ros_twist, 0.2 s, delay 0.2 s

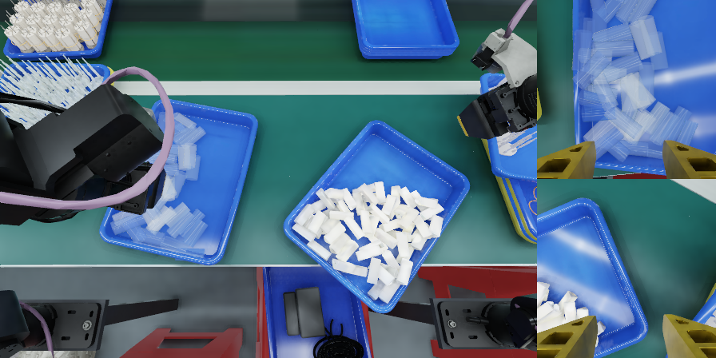R 318 -340 178, 31 13 -94, 47 -88 3, 42. L 214 202 172, 41 6 -91, -18 -97 -14, 43. Camera 57 1 565, 36 0 -93, 0 -100 0

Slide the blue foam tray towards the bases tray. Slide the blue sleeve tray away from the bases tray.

right_twist: {linear: {x: 0.026, y: 0.028, z: -0.077}, angular: {x: 0.12, y: 0.12, z: 0.25}}
right_gripper: {position: 0.042}
left_twist: {linear: {x: -0.025, y: -0.116, z: -0.073}, angular: {x: 0.09, y: 0.03, z: -0.06}}
left_gripper: {position: 0.042}
